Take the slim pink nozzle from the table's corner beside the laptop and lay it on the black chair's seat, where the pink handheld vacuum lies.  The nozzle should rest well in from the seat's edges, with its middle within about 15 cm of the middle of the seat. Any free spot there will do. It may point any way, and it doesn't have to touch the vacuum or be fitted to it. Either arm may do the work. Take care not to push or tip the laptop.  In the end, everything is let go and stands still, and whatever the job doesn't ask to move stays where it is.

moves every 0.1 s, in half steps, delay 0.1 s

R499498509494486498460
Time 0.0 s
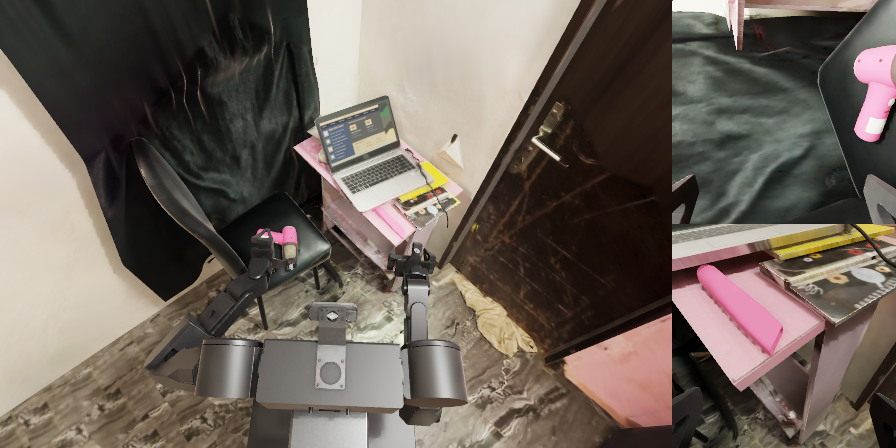C559 R558773394504537593600502495099e566784279 L443770400505534594498594466099e382758304

R501492520489474495460
R516484533485464487474
R514482539482456487494
R520486541482458484500
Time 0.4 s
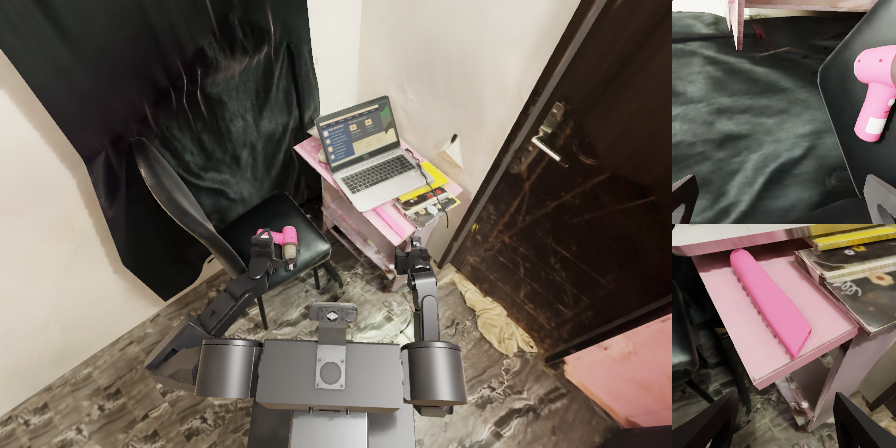C559 R555773397484546587598501518057e575781284 L443770400505534594498594466099e382758304

R515492540480458486500
R510494541478456489500
R516496543478456487500
R519496538482466487500
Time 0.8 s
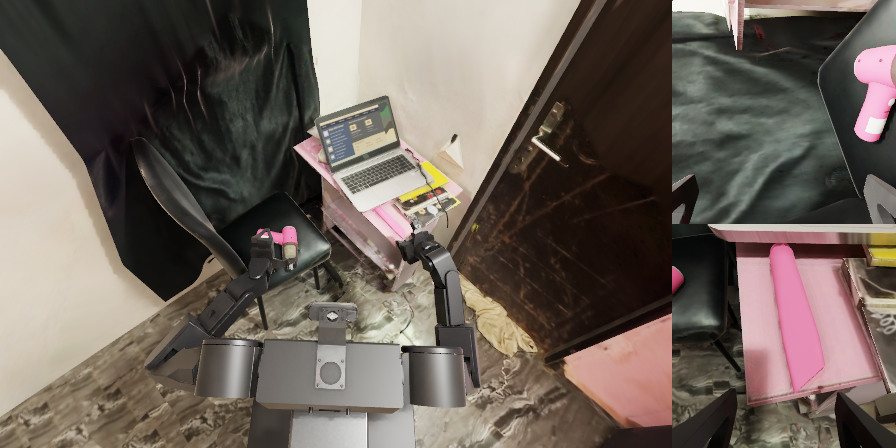C559 R554770403459559570586500551058e593772299 L443770400505534594498594466099e382758304

R520500531484476491500
R510504517491486496500
R511508508495498497500
R509500501
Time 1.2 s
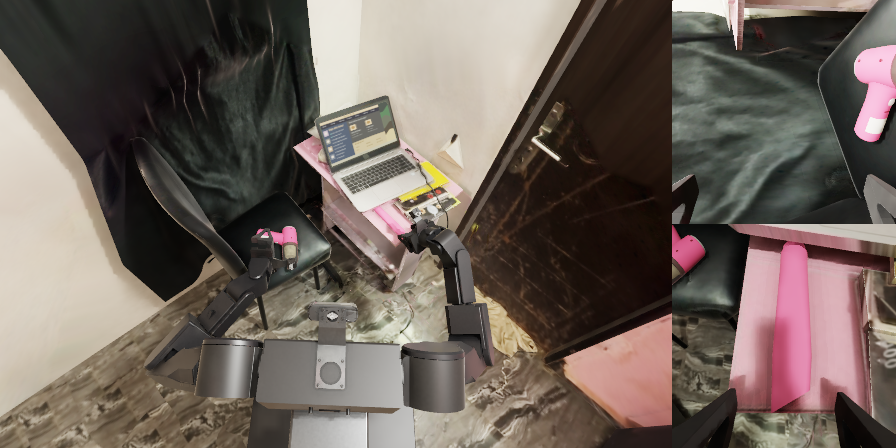C559 R556770408452566558577501563058e600764310 L443770400505534594498594466099e382758304

R507498500
R506498502
R507498500
R506498502
R504498501
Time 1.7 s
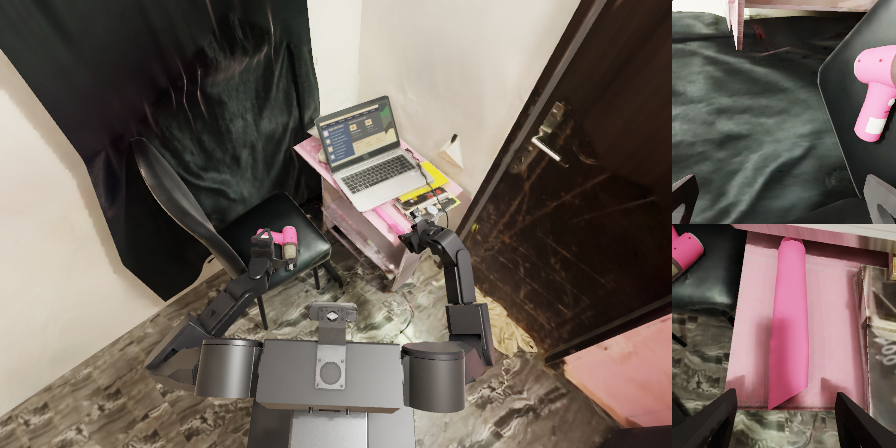C559 R556771408453567557577500563058e600763310 L443770400505534594498594466099e382758304

hold
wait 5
R494510508
R490516515
R486520517
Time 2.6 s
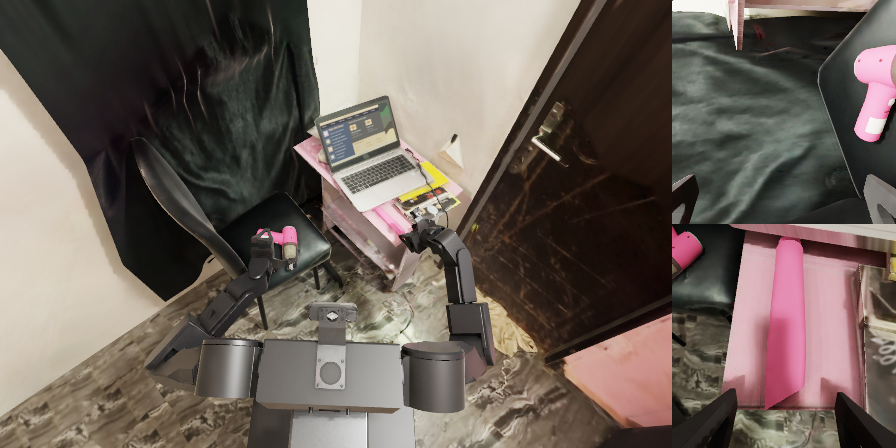C559 R557771408453567557577500563058e600763310 L443770400505534594498594466099e382758304

R486514510
R483514507
R486512510
R486514510
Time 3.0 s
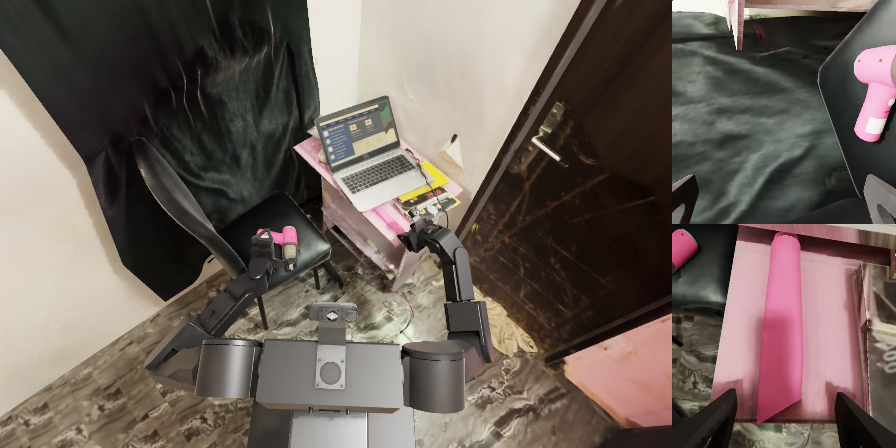C559 R556774410453567557578500563058e599763312 L443770400505534594498594466099e382758304

R485512511
R486514510
R487512508
R489508505499498502460
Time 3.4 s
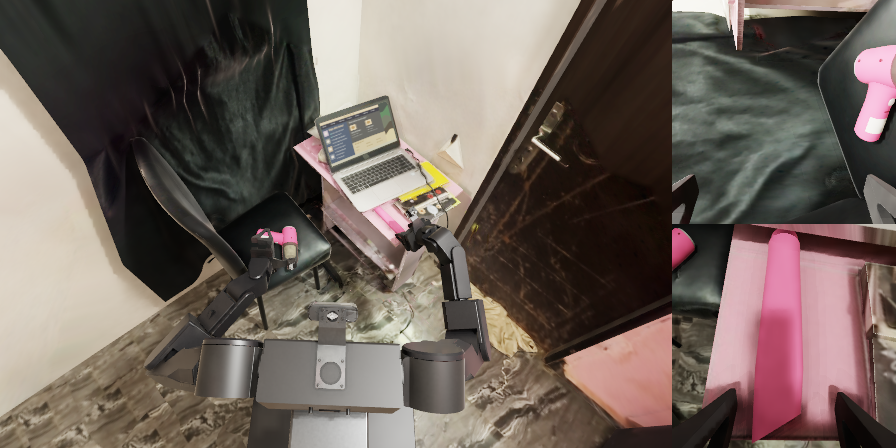C559 R555776412453567557578500563058e598764313 L443770400505534594498594466099e382758304

R490502503500498500460
R492500504502500501460
R492500501502500501474
R490502500502500501474
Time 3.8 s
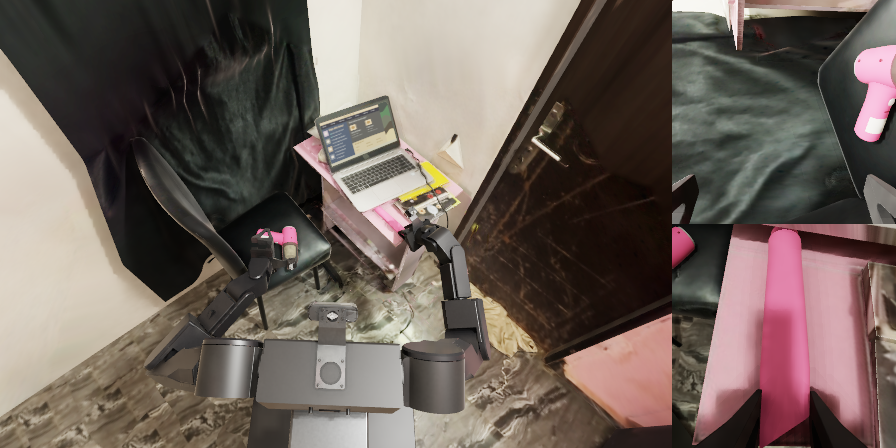C559 R554776412453567557577500564027e598764313 L443770400505534594498594466099e382758304

R493502500500500500474
R496500499
hold
hold
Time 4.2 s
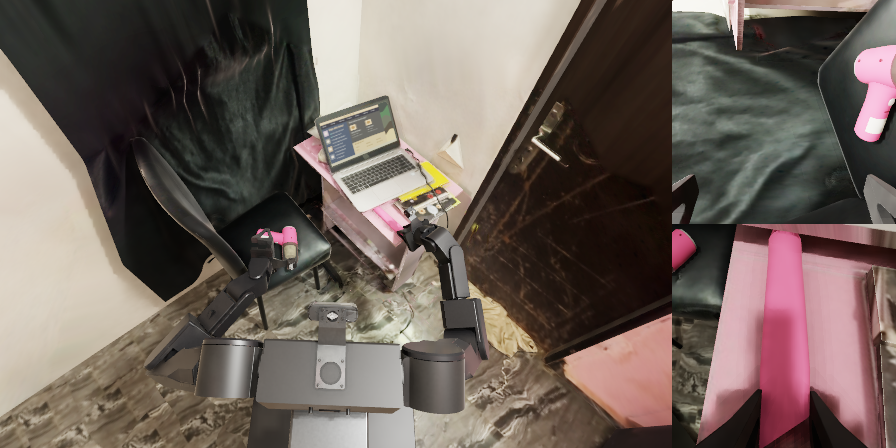C559 R553776413453567557577500564027e597765312 L443770400505534594498594466099e382758304

hold
R497498473
R494496447
R472486429499498502490
R456478427498500503490
R429466427497500505490
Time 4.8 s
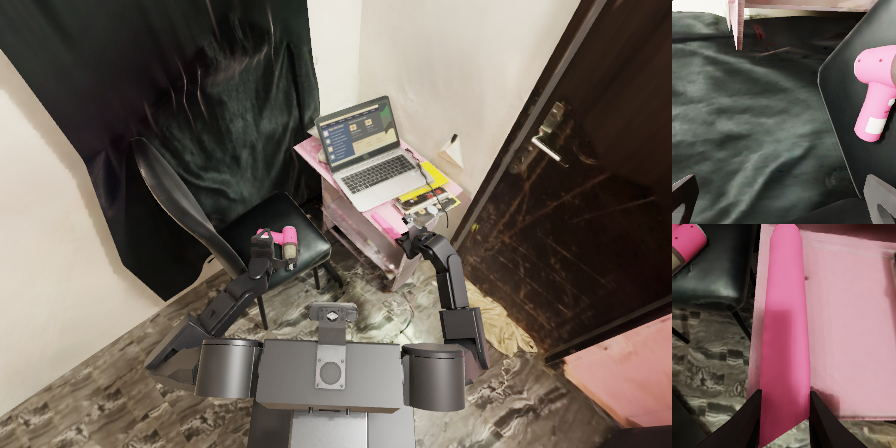C559 R551776404454569556578502562027e596767307 L443770400505534594498594466099e382758304

R402456423495498507490
R377470449499496509490
R370496472500496507490e446524518
R379536508493496507490e450514536
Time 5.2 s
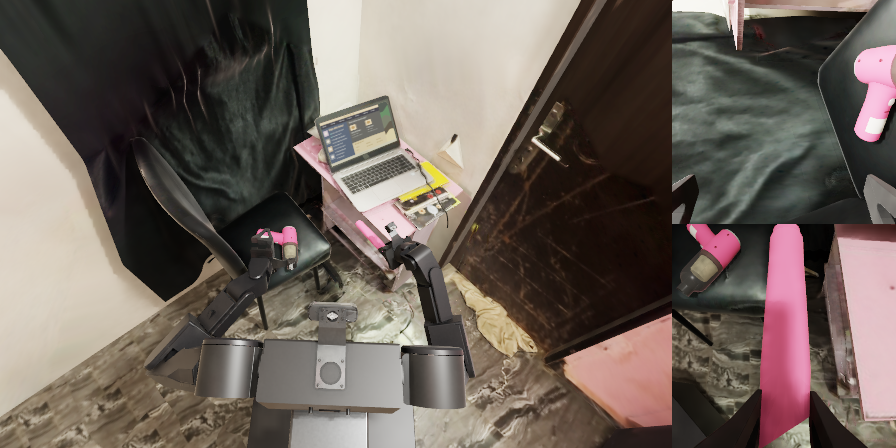C559 R533772393453570554580508560027e587774305 L443770400505534594498594466099e382758304

R398556533494494501490
R417568561493502503490
R414578562490502503490
R415584557489500502490
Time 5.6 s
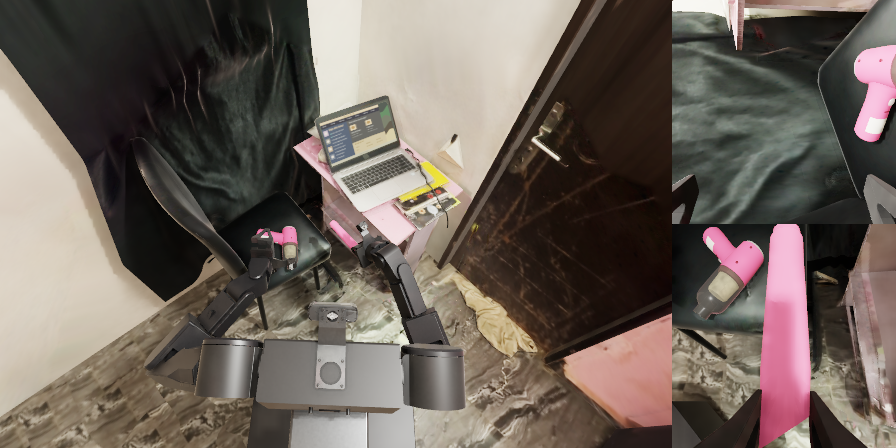C559 R512782400451570552579511561027e575776312 L443770400505534594498594466099e382758304

R418584560490500500490
R420582561490502500490
R418584560490502500490
R418586557488500499490
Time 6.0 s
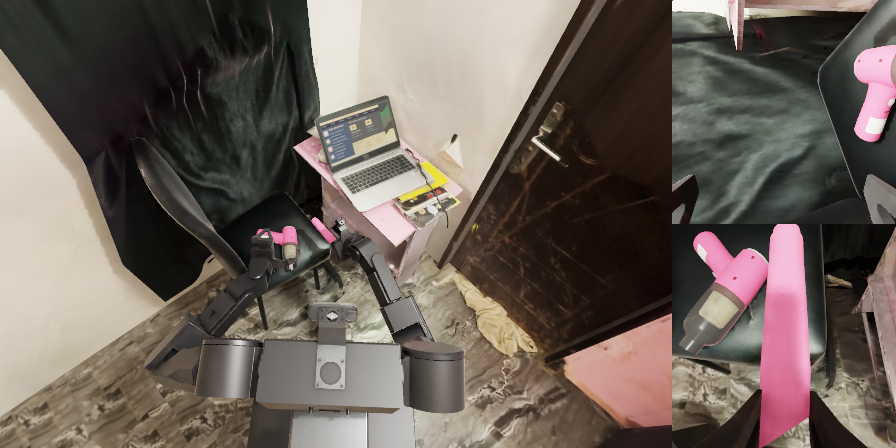C559 R493797414449570551579514560027e560775325 L443770400505534594498594466099e382758304

R421588557487500498490
R439574548490502497490
R455564532490500497490
R484544513492500497490
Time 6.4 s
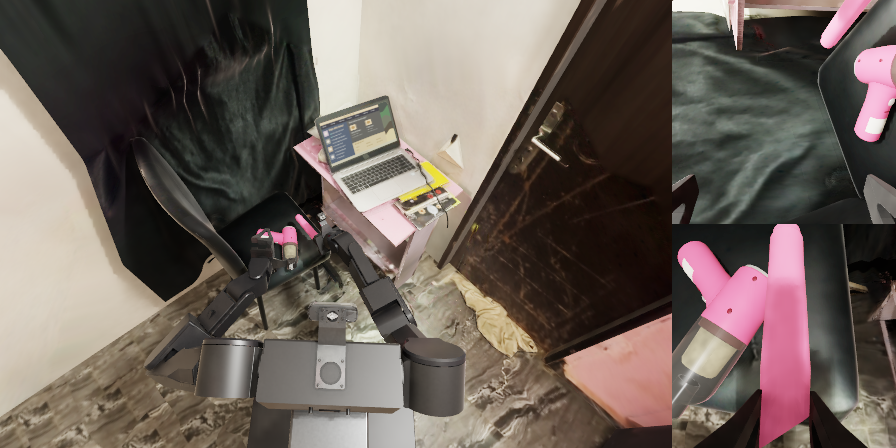C559 R479808423448571548579517559027e549770335 L443770400505534594498594466099e382758304

R503526502493502495490
R507508500
R506504502e510494507
R506504502e510494507
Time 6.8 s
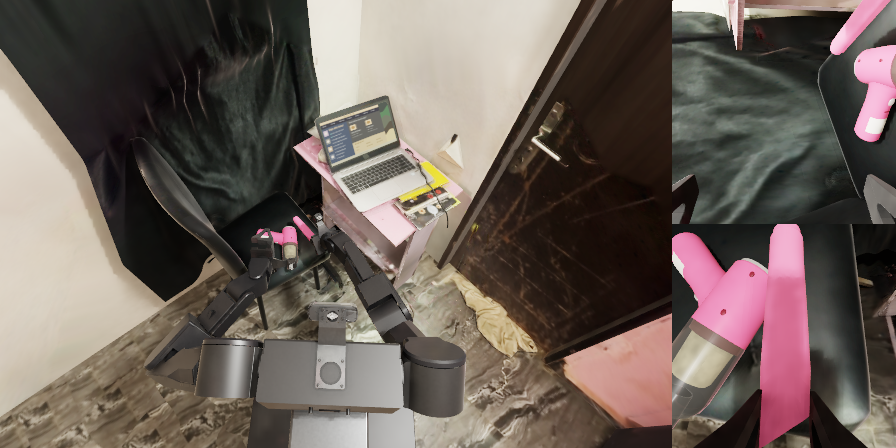C559 R477812423450573546580518558027e546768338 L443770400505534594498594466099e382758304

R506502502
R514502508
R511504505
R505502503
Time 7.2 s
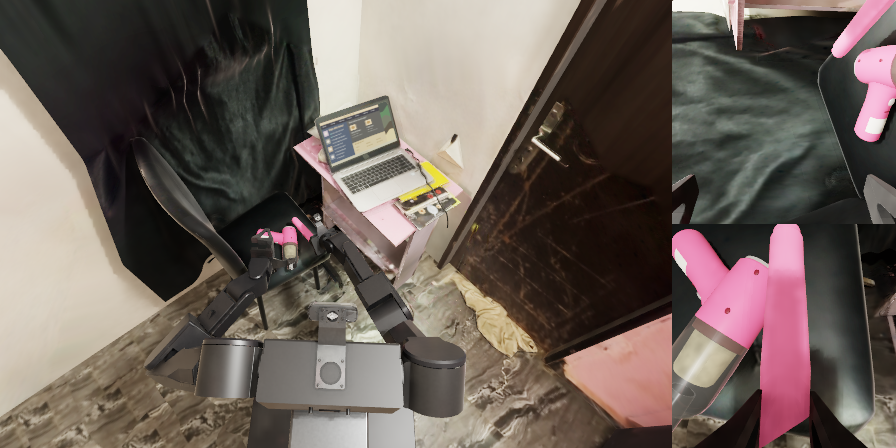C559 R477812423450573546579518559027e546767338 L443770400505534594498594466099e382758304

hold
hold
hold
hold
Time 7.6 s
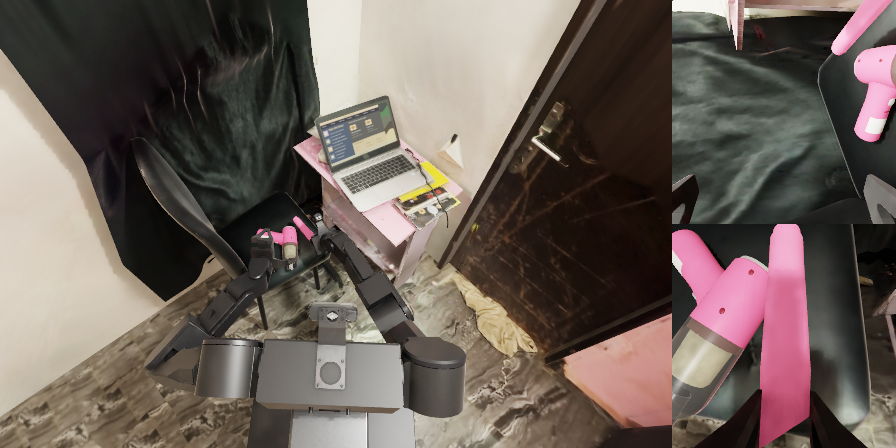C559 R477812424450573546579518558027e546767339 L443770400505534594498594466099e382758304

R495520511498498499490
R489536519496498495490
R490538515492500494490
R478532504493498495490
R474532499495498497490
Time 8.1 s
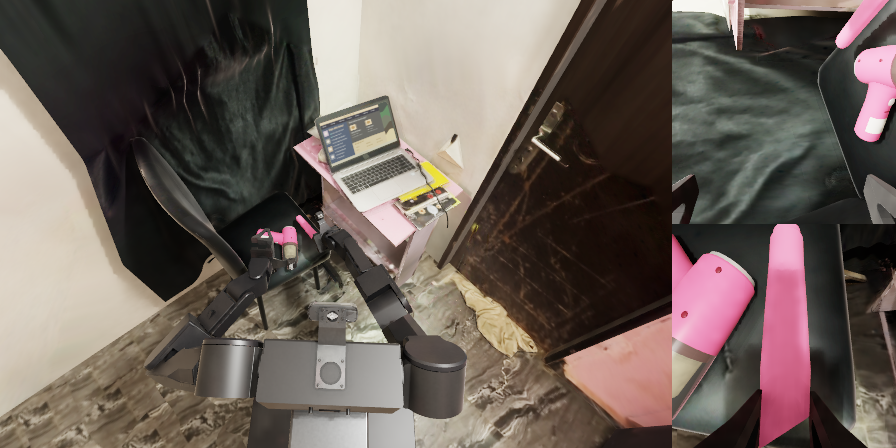C559 R478817428452575546580517557027e545763344 L443770400505534594498594466099e382758304

R482530502495498497490
R486524500495498497490e481472526
R488520499
R490518497501496496490
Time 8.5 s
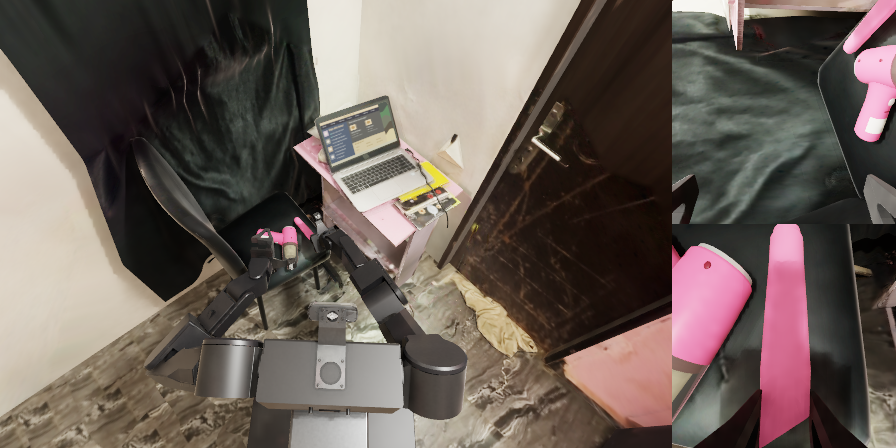C559 R476821430452576544581518556027e541758348 L443770400505534594498594466099e382758304

R490520497
R485520494
R483516496
R485508494
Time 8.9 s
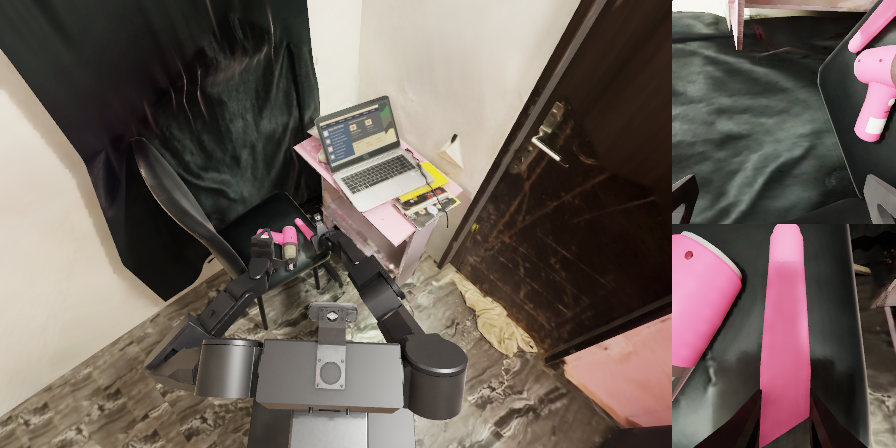C559 R476825430453576545581517556027e539755351 L443770400505534594498594466099e382758304

R490504493
R487502494
R487502494
R489502492
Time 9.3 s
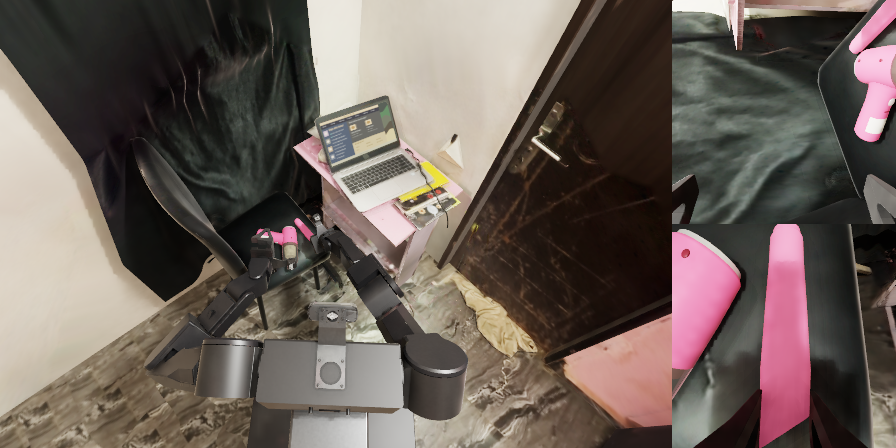C559 R476825430453576544581517556027e538754352 L443770400505534594498594466099e382758304

R487500494
R486498495
R489498495
R493500495
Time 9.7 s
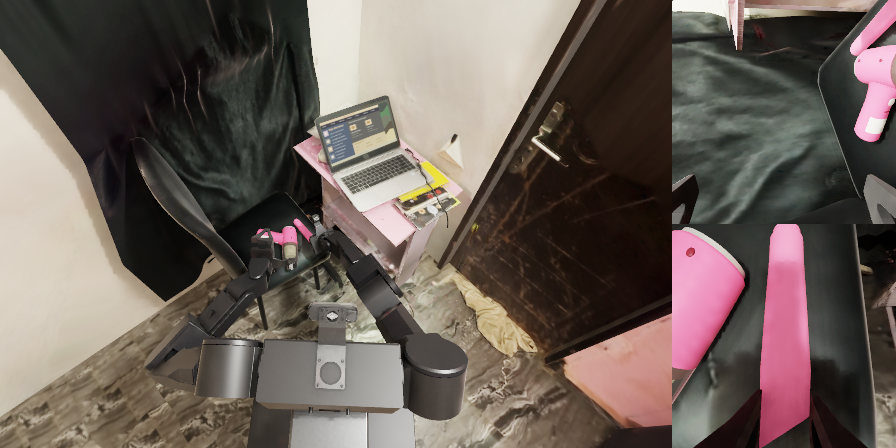C559 R475825430453577544580517557027e537754352 L443770400505534594498594466099e382758304

hold
hold
R500498500500500500516
R500498500500500500516
R499498502500500500515
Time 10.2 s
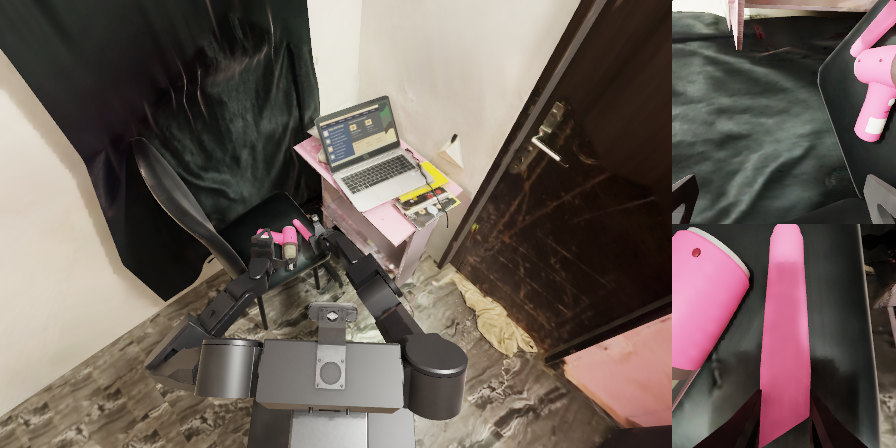C559 R475825430453577544580517557033e537754352 L443770400505534594498594466099e382758304

R503500500
R513478492
R519456484
R525432479505500506500
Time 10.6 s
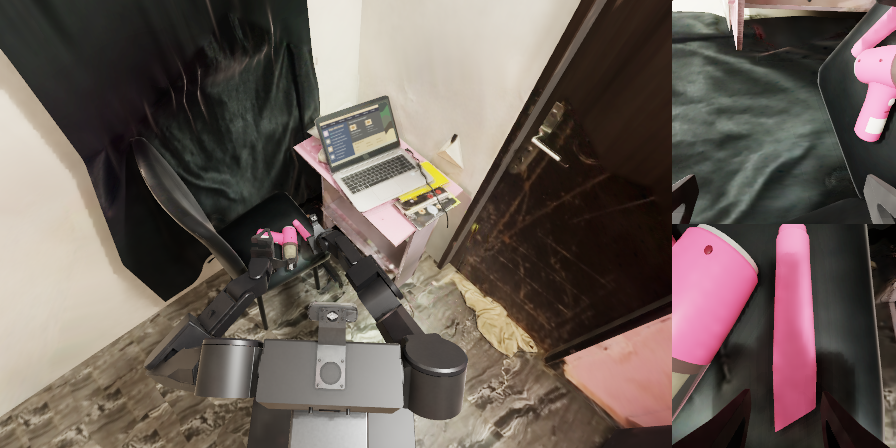C559 R475823428454579541580516558041e539757349 L443770400505534594498594466099e382758304

R532420479505502506500
R528402471507502507500e569536458
R524396463507500507500e565528460
R523414465509496504500
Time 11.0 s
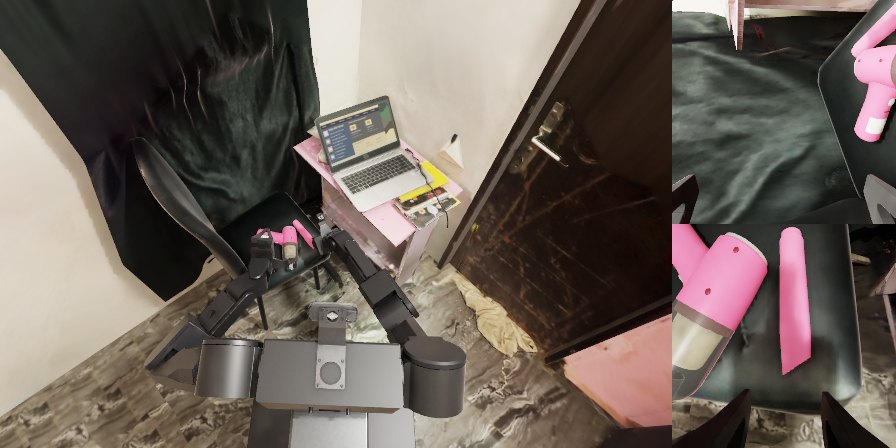C559 R482810421454579542581517556041e551766340 L443770400505534594498594466099e382758304

R516432467505498506500
R508464481
R508480499
R509496504
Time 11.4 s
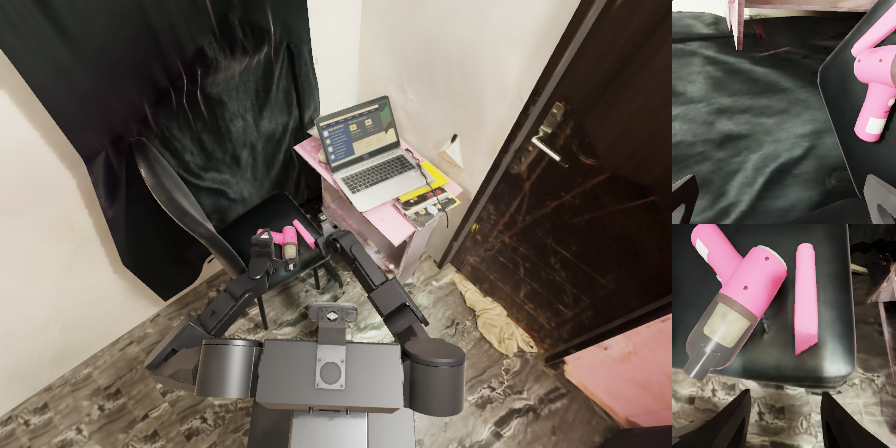C559 R483800415453577543579516559041e557769335 L443770400505534594498594466099e382758304

R509498504
R509498504
R509498504
R508500503
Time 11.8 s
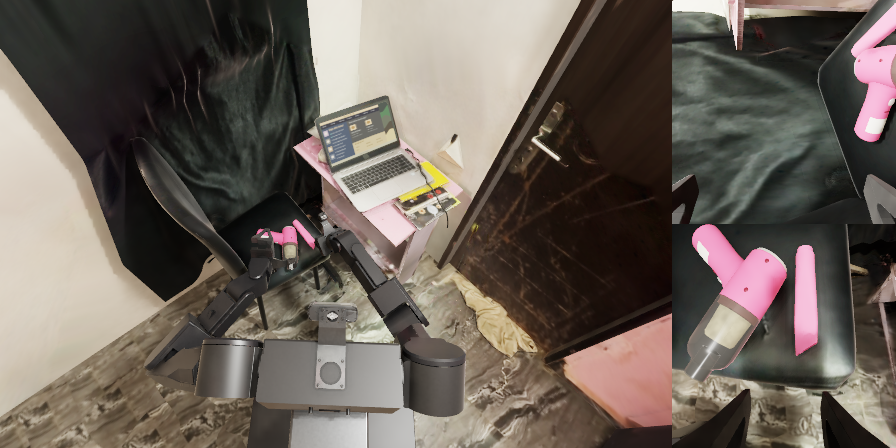C559 R484800416452576543579516558041e557769335 L443770400505534594498594466099e382758304

hold
hold
hold
hold
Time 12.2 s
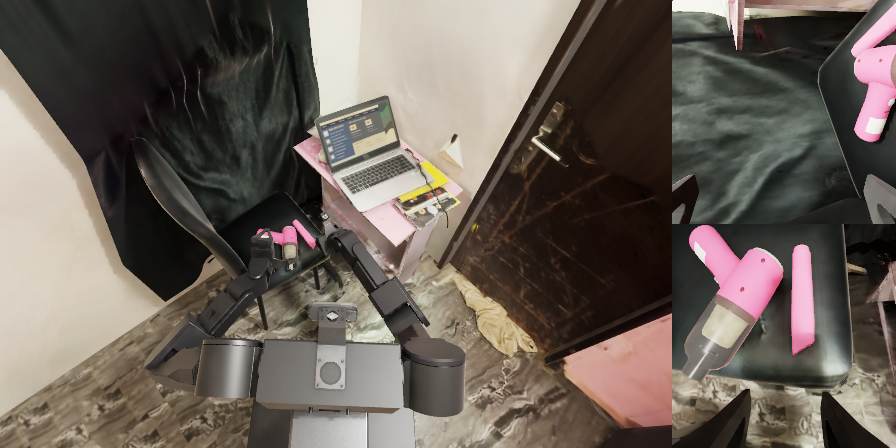C559 R484800416452576543580517558041e558769335 L443770400505534594498594466099e382758304

hold
hold
hold
hold
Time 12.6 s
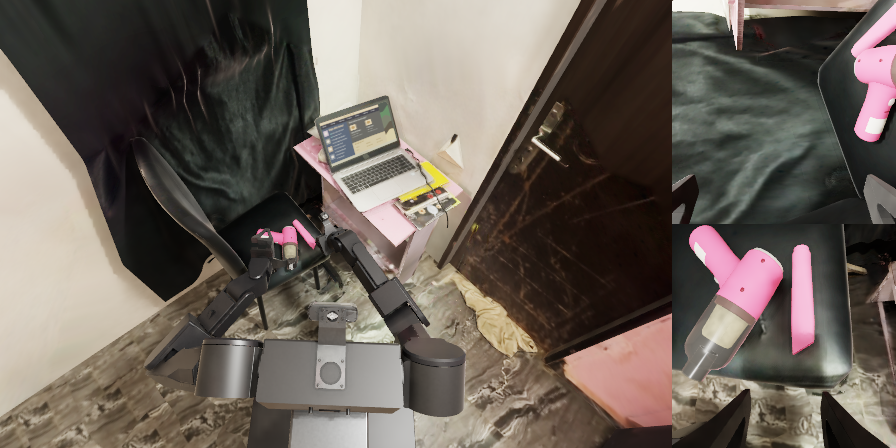C559 R484800416452576543580517558041e558769335 L443770400505534594498594466099e382758304

hold
hold
hold
hold
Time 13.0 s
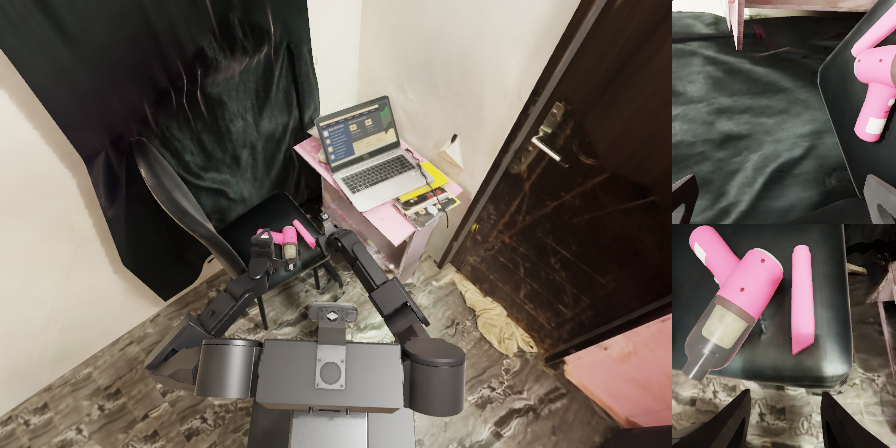C559 R484800416452576543580517558041e558769335 L443770400505534594498594466099e382758304

hold
hold
hold
hold
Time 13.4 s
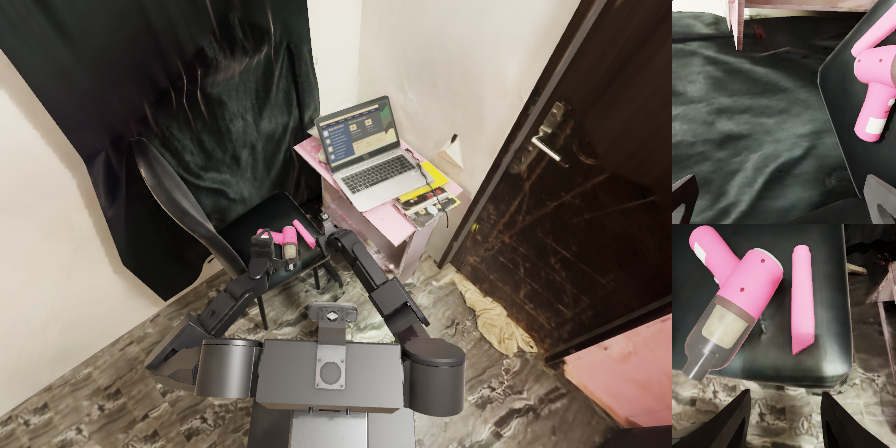C559 R484800416452576543580517558041e558769335 L443770400505534594498594466099e382758304

done
